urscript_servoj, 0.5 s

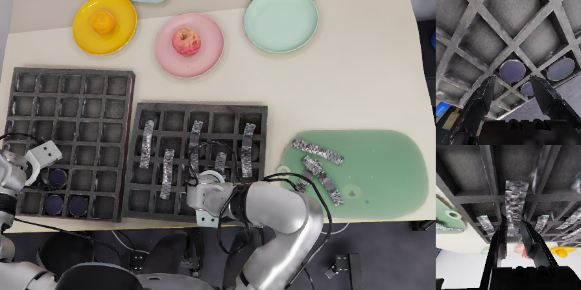R joints -108 -55 106 -31 -17 8 60, 252 -75 65, 28 -2 -96, 8 100 0, 21. L joints -75 83 -81 24 -24 37 -70, 256 351 54, -1 0 -100, -74 -68 1, 57. Camera 147 -203 867, 22 16 -96, 2 -99 -16
servoj([-1.8841, -0.9581, 1.8537, -0.5349, -0.2937, 0.1420, 1.0438]) # right
rq_move(188) # right
servoj([-1.3125, 1.4448, -1.4053, 0.4168, -0.4146, 0.6544, -1.2135]) # left
rq_move(76) # left

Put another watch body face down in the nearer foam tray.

servoj([-1.8474, -0.8955, 1.8810, -0.4936, -0.3467, 0.1602, 1.0386]) # right
rq_move(226) # right
servoj([-1.2650, 1.4164, -1.4024, 0.4398, -0.4402, 0.6444, -1.1608]) # left
rq_move(73) # left
